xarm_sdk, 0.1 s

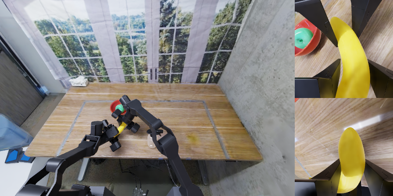R 382 123 82, -2 46 -89, -44 -80 -40, 26. L 348 154 74, 68 -39 -62, -71 -55 -44, 31. Camera -64 -42 797, 71 0 -71, 0 -100 0
right.set_servo_cartesian([381.8, 122.7, 81.8, -155.6, 12.7, -23.4])
right.set_gripper_position(261)
left.set_servo_cartesian([347.7, 154.3, 74.1, -144.6, -40.6, -77.1])
left.set_gripper_position(308)

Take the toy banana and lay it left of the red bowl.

right.set_servo_cartesian([381.8, 122.8, 82.0, -155.7, 12.7, -23.6])
right.set_gripper_position(0)
left.set_servo_cartesian([347.4, 154.4, 73.6, -144.7, -40.6, -76.6])
left.set_gripper_position(0)
